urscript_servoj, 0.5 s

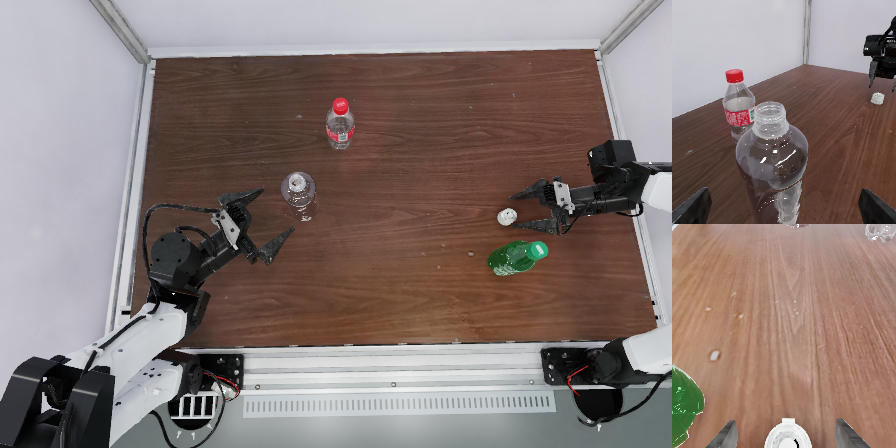R joints -2 111 61 -45 -60 -95, 310 -266 54, -1 86 -51, 100 1 -1, 57. L joints -13 78 13 58 39 6, 293 225 145, 61 -79 -11, -79 -61 -3, 92. Camera 105 109 786, 25 0 -97, -2 -100 -1
servoj([-0.0305, 1.9295, 1.0690, -0.7912, -1.0424, -1.6556]) # right
rq_move(99) # right
servoj([-0.2301, 1.3665, 0.2186, 1.0102, 0.6762, 0.1112]) # left
rq_move(2) # left

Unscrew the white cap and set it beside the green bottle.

servoj([-0.0494, 1.8593, 1.1190, -0.9539, -1.0469, -1.6943]) # right
rq_move(98) # right
servoj([-0.2706, 1.0195, 0.2466, 0.5163, 0.4949, 0.1073]) # left
rq_move(0) # left
